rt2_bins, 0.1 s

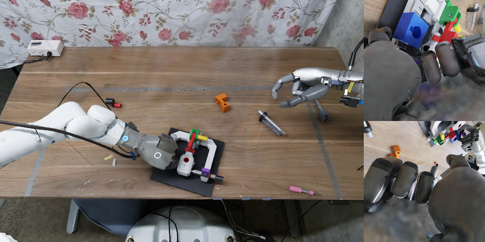R 493 -285 262, -31 66 -68, -95 -22 23, 24, tips -50 -136 238, -48 -169 237, -18 -133 140, 0 -134 138, 15 -145 126. L 425 50 62, 58 -23 -78, -30 -95 6, 50, tips -67 134 221, -68 195 222, -27 150 121, -12 153 121, 8 162 108. Camera 32 1 866, 55 -1 -84, -1 -100 0

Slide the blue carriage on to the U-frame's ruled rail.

0 128 128 128 128 128 128 183 128 128 128 128 128 128 128 128 128 128 128 128 128 128 128 127 128 130 128 128 128 113 128 128 128 128 128 128 128 128 128 128 128 128 128 128 128
